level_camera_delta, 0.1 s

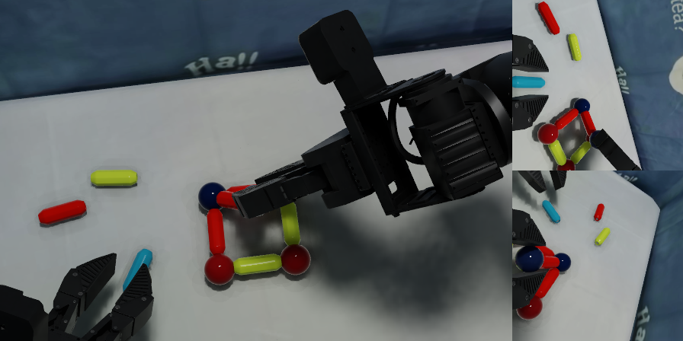R 0 685 279, -61 79 9, 66 43 62, 33. L -136 698 195, 27 58 77, 94 0 -33, 29. Camera 761, 0 91 41, 100 0 0

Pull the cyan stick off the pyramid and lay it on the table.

R500500500500500500467 L499495496500500500501
